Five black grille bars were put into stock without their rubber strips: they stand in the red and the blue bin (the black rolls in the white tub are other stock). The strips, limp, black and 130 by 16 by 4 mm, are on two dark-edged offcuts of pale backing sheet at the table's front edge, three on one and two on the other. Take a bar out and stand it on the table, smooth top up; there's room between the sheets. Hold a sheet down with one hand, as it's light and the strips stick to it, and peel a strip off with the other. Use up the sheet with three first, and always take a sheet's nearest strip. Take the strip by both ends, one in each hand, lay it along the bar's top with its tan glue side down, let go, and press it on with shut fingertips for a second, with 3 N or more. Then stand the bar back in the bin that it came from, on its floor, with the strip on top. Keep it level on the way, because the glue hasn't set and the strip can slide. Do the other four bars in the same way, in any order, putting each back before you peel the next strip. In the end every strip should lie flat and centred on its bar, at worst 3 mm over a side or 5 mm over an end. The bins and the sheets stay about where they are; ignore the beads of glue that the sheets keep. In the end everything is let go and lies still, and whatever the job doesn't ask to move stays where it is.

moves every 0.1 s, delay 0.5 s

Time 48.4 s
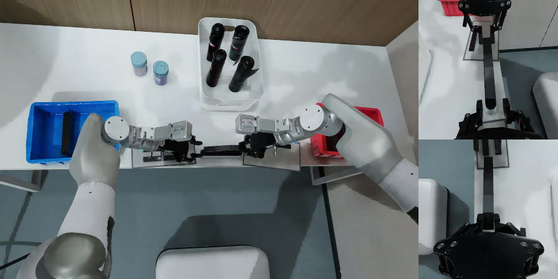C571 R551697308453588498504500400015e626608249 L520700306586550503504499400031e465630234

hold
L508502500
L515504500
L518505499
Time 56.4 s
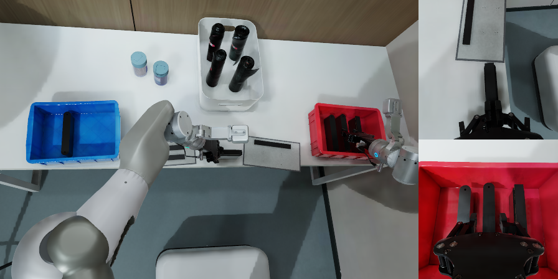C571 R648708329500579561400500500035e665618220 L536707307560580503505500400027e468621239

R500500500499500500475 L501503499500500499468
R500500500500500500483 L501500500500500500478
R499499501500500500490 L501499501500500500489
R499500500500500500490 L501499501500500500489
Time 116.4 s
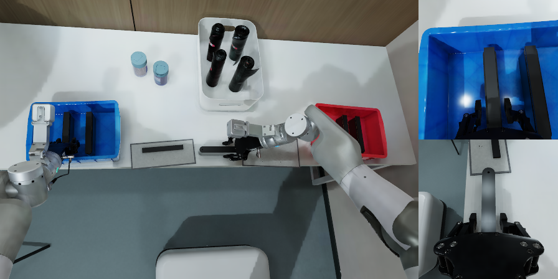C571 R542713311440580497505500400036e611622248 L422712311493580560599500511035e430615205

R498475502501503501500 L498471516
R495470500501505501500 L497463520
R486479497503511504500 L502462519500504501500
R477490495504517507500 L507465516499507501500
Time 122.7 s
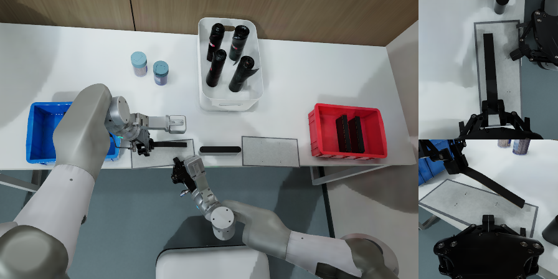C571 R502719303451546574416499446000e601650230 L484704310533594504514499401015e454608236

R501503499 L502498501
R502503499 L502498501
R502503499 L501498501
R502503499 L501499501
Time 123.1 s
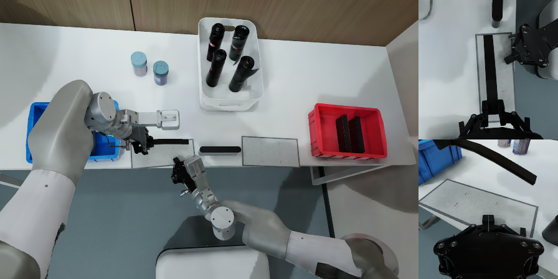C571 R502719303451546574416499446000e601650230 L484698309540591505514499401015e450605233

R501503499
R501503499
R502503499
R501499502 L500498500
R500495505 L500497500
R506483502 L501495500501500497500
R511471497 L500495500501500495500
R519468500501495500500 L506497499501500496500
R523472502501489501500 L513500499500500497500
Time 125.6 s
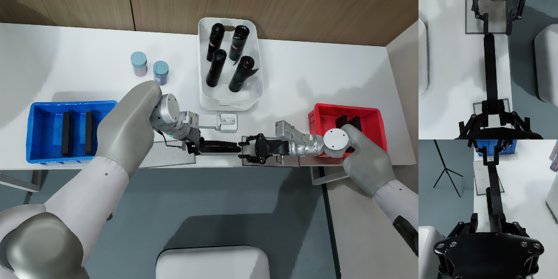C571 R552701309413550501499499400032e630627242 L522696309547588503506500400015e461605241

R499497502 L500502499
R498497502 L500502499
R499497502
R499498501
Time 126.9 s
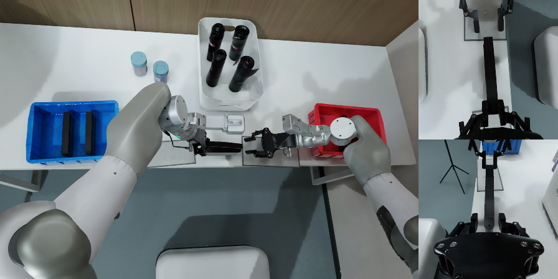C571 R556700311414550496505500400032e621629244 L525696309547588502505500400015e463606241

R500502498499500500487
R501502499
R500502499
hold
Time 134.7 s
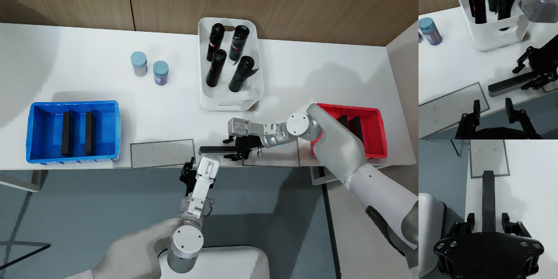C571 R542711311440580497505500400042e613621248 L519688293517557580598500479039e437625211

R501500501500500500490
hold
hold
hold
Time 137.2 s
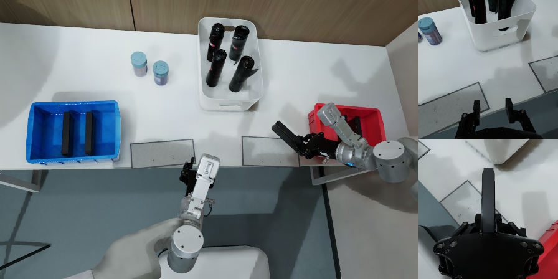C571 R595692315457580543429500429020e664607225 L519688293517557580598500479039e437625211

R542501515500525500490
R541500516500525500490
R530500512500518500490
R520500510500513500490
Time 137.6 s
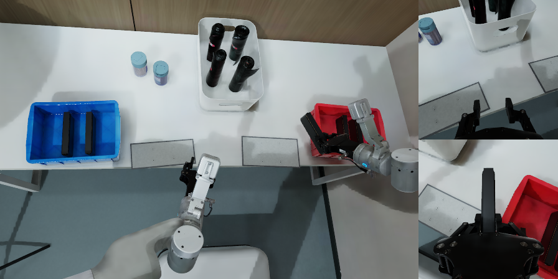C571 R616691319478580556407500463020e669608219 L519688293517557580598500479039e437625211

R509500505500506501490
R501499502
hold
hold
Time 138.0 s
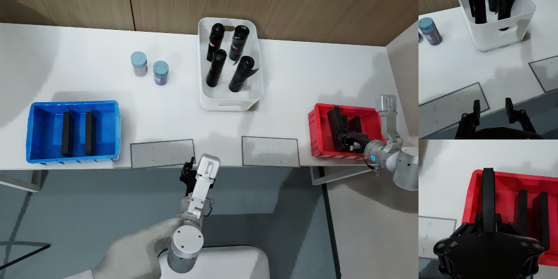C571 R631691324496580560400500493020e669609218 L519688293517557580598500479039e437625211

hold
hold
hold
R501508500
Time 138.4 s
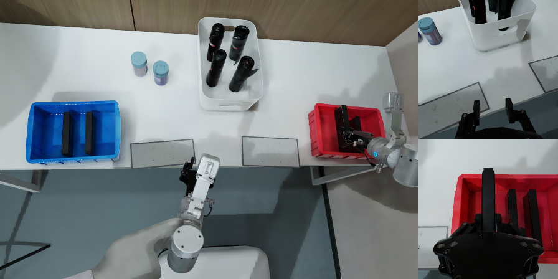C571 R635691326500580560400500501020e668610219 L519688293517557580598500479039e437625211

R501516500
R499527498
R498533498
R498535498
R498534498
R498526498
R499519498
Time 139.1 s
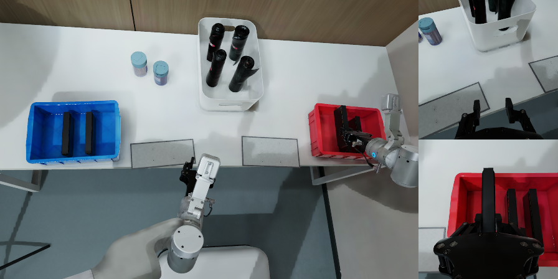C571 R636695326500579561400499501020e668611219 L519688293517557580598500479039e437625211

R499512500
R498510499
R498506499
R498503499
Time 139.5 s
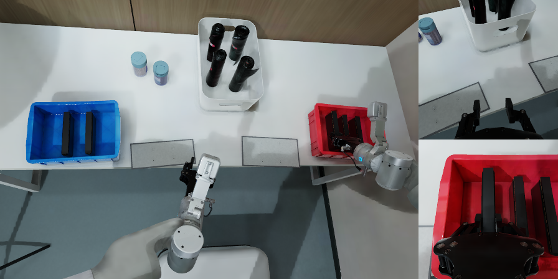C571 R635707326500579561400499501020e665615222 L519688293517557580598500479039e437625211

hold
R498501500
R498501500
hold
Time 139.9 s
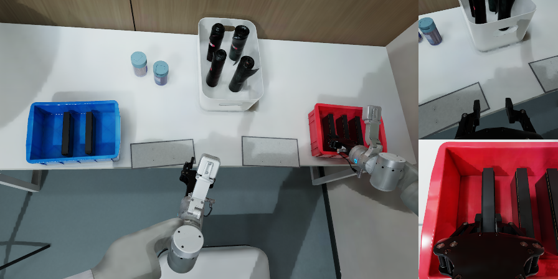C571 R635712326500580560400499501020e663617223 L519688293517557580598500479039e437625211

hold
hold
R500500500500500500517
R500500500500500500517
R500500500500500500513
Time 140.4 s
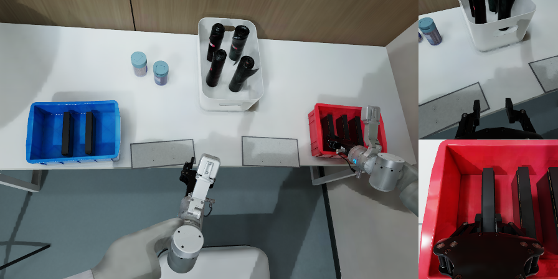C571 R635712326500580560400499501021e663617223 L519688293517557580598500479039e437625211

hold
hold
hold
hold
R500494503
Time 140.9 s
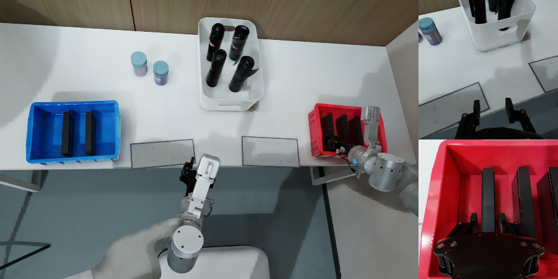C571 R635712326500580560400499501036e663617223 L519688293517557580598500479039e437625211

R500488507
R500476513
R501468516
R500461518
R501458516
R500453509
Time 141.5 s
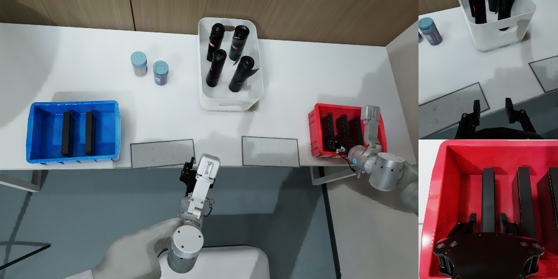C571 R635711326500580560400500501036e663617223 L519688293517557580598500479039e437625211

R500451502
R500462499
R500473498
R501487498
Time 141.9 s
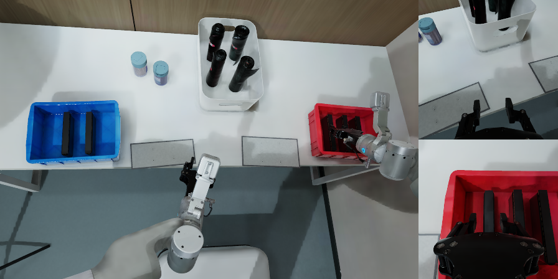C571 R635699331500580560400500501036e663613224 L519688293517557580598500479039e437625211

R501493500
R501498500
R501498500
R501498500
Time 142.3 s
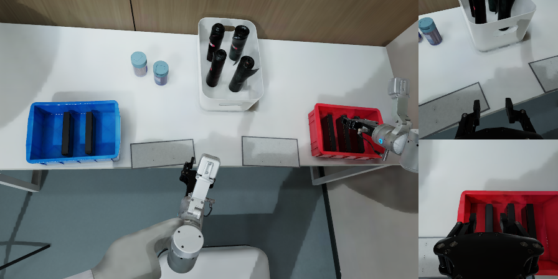C571 R635683332500580560400500501036e666608223 L519688293517557580598500479039e437625211

R501498500
hold
hold
hold
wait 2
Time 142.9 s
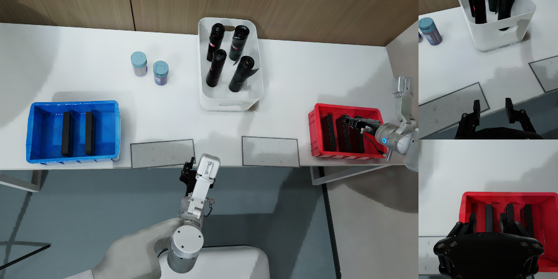C571 R635682332500580560400499501036e667607222 L519688293517557580598500479039e437625211

hold
hold
hold
hold
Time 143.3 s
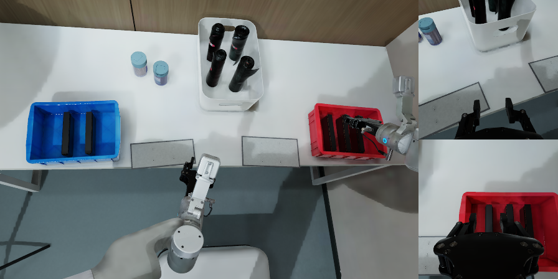C571 R635681332500580560400499501036e667607222 L519688293517557580598500479039e437625211

hold
hold
hold
hold
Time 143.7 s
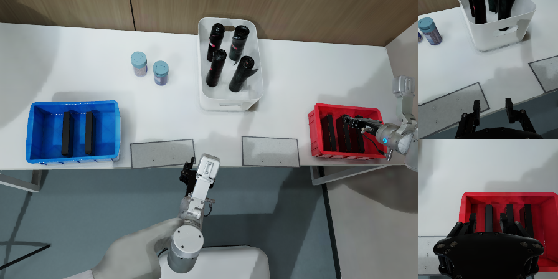C571 R635681332500580560400499501036e667607222 L519688293517557580598500479039e437625211

hold
hold
hold
hold
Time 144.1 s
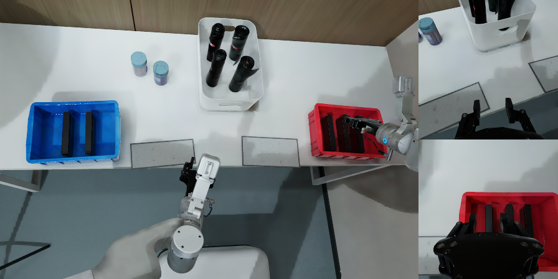C571 R635681332500580560400499501036e667607222 L519688293517557580598500479039e437625211

done
